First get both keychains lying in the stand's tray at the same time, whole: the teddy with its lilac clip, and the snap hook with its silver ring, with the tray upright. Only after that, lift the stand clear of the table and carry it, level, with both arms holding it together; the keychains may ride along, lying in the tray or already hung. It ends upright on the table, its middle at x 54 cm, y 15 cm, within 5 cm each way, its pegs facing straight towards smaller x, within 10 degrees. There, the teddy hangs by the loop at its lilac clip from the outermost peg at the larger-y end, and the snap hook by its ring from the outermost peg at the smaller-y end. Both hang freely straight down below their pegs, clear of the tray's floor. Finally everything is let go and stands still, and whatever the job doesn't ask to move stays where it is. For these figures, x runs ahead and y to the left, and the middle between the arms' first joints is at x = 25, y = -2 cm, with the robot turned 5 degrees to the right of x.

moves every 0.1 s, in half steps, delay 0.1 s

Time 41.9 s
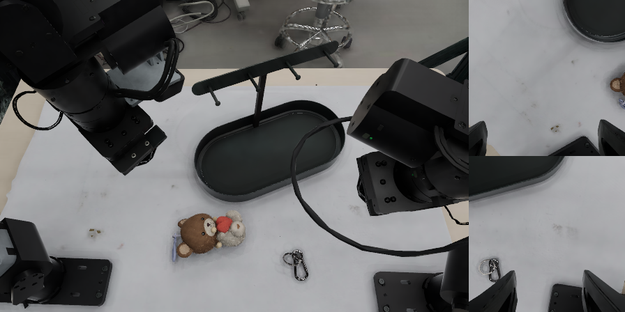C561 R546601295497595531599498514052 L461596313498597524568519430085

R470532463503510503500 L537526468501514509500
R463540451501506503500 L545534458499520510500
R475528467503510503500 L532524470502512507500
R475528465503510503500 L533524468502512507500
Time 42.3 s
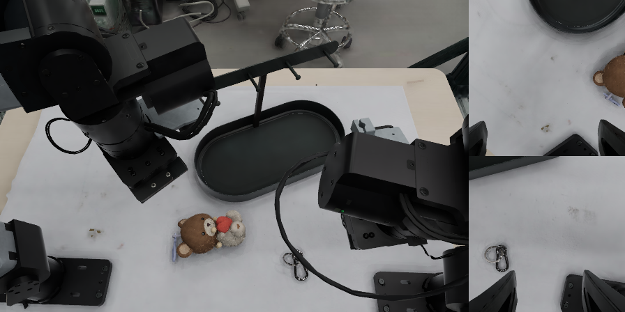C561 R541608286498596529599497515052 L468601306494597522558521421085

R471534459503508505500 L539526464500514506500
R466542449499506502500 L546536454499520510500
R476532463501508503500 L534528467500514508500
R477532466499508504500 L535530463500514506500
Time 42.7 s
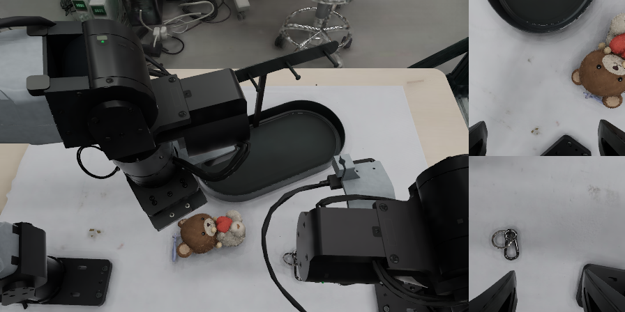C561 R536613280498596529599497516052 L474606300492597521549522416085

R477536466499506504500 L540530460498514506500
R480538464 L541534456498516508500
R485534468 L535530461498514506500
R488524477497504501500 L530518472497508501500
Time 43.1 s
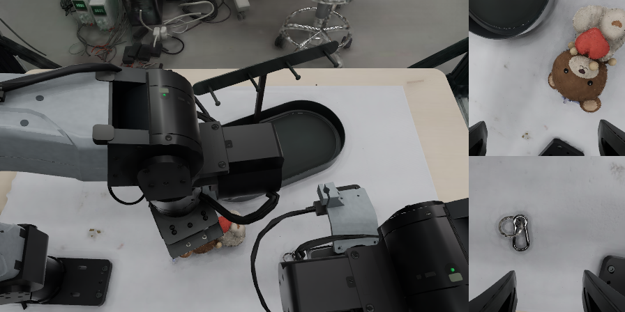C561 R532620273498596529599498516052 L480612293488597521538524410085

R492524487 L523514480498506499500
R494526492 L521516488499506497500
R498526493 L518516489499506497500
R500522494 L511516491499506502500
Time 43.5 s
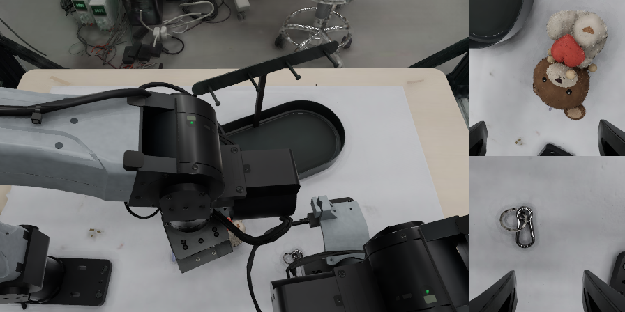C561 R531624272498596528599498515052 L483615291489597520535523409085

R499520496 L507518492499508504500
R497518495 L509518492499508502500
R497518495 L507516490499508502500
R497518495 L507516490499508502500
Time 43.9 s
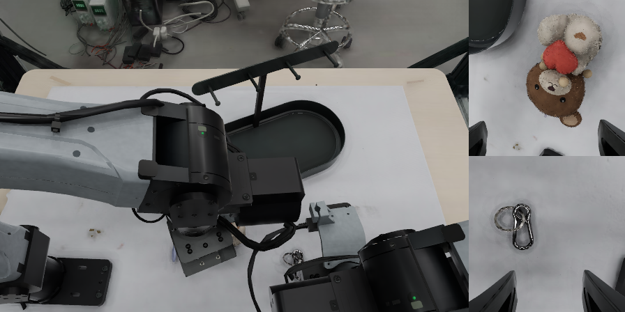C561 R531627272498596528599498515052 L483617290487597520533523408085

R499512497 L507512492499508502500
R499506497 L504508495
R499502497 L503504497
R497502497 L503504497
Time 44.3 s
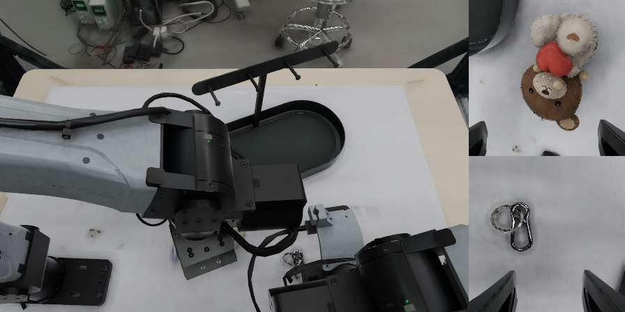C561 R532628271498596528599498514052 L484618290487597519531523408085

R497502497 L506502495
R497502497 L506502495
L503502497
hold
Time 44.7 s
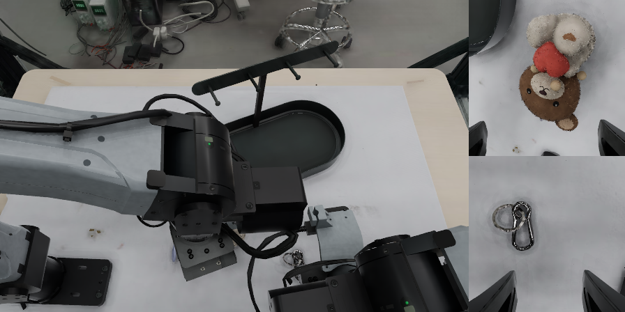C561 R531628271498596528599498514052 L484619289487597520530523407085

hold
hold
hold
L497530503500508500500
L493560508500516500500
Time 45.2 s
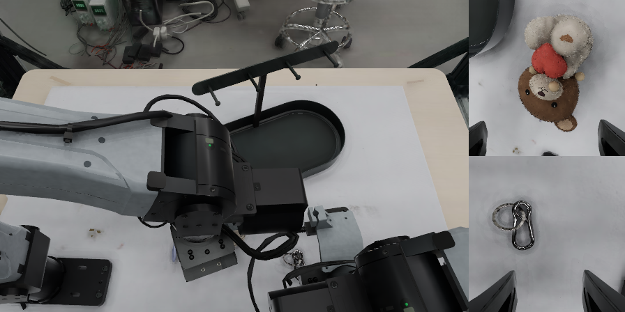C561 R531628271497596528599498514052 L485620289489597520529522407085

L487550508501514504500
L484544512500512506500
L491544514501510503500
L489536513501508503500
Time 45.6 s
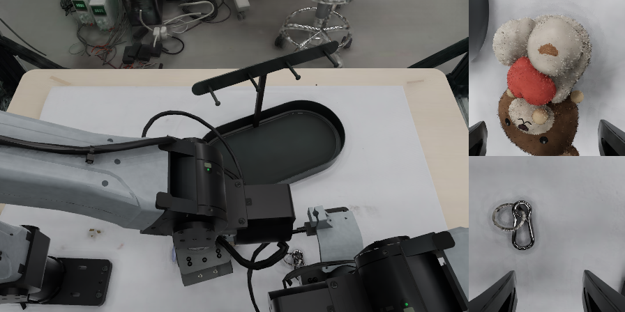C561 R531628271497596528599499514052 L484630289491598520521521405085

L488520513
L494504513502500501495
L498500512502498501495
L498498512502498501493
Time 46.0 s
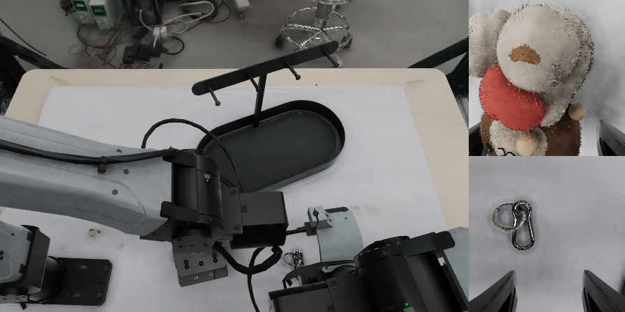C561 R531628271497596528599499514052 L483632289490597520518521404081

L498498512502496501493
L498498512502496501493
L499498510503498499493
L500498506503498499493
